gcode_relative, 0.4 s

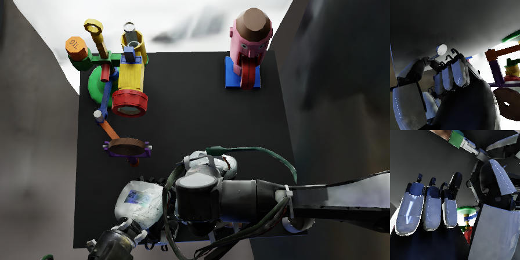R 304 -4 71, -15 63 -76, -80 37 47, 39, tips 42 98 62, 44 35 68, 24 70 -1, 38 69 -17, 50 68 -32. L 292 32 18, -6 -69 -72, 99 -10 1, 11, tips 23 -86 73, 22 -46 75, 20 -72 15, 37 -71 4, 53 -69 -8. Camera 150 -3 854, 37 -2 -93, -3 -100 0

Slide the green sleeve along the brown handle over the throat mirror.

T1 G91 G1 X-4.6 Y-13.8 Z-5.0 A1.3 B-6.2 C2.9 S45.2
T2 G91 G1 X-0.1 Y-0.2 Z-2.1 A0.0 B0.0 C0.0 S0.0
